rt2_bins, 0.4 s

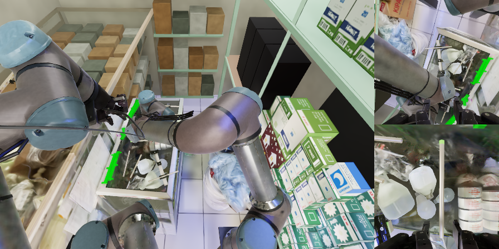R 551 140 34, 0 0 -100, 100 7 0, 36. L 279 172 483, 37 -13 -92, -24 94 -24, 36. Camera -110 -31 894, 66 -2 -75, -2 -100 1

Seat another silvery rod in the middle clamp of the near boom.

0 128 128 129 128 128 128 151 128 128 128 128 128 128 150
